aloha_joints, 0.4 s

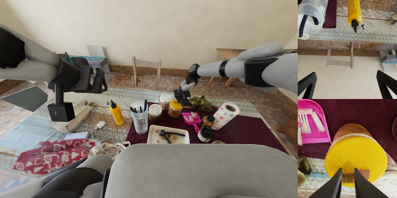R joints -75 19 -93 -49 -43 -52 -30, 521 -157 143, 0 0 -100, 3 100 0, 17. L joints 59 89 124 -126 35 -71 -99, 314 254 443, 55 -5 -84, 5 100 -3, 89. Torso joints 710. Base. Camera 63 59 649, 69 0 -72, 1 -100 0
[1.038, 1.560, 2.169, -2.196, 0.604, -1.243, -1.730, 0.99, -1.307, 0.334, -1.627, -0.857, -0.753, -0.908, -0.522, 0.19, 0.710, 0.000, 0.000, 0.000]

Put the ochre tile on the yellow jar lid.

[1.038, 1.560, 2.169, -2.196, 0.604, -1.243, -1.730, 0.99, -1.307, 0.334, -1.624, -0.857, -0.753, -0.908, -0.522, 0.33, 0.710, 0.000, 0.000, 0.000]
